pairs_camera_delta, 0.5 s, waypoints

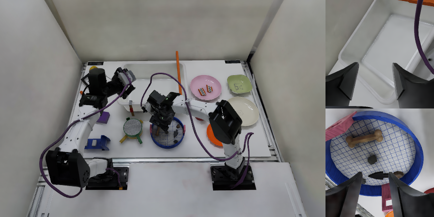R 16 91 992, -20 43 88, 40 -79 47, 44. L -153 -122 876, 66 -42 62, 56 83 -3, 57. Camera 959, 0 -52 -85

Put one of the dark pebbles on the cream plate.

R: position x=+4 y=+15 z=+5 rotation rx=-1.5 ry=+0.8 rz=-2.0 grip=+1 | L: grip=+1
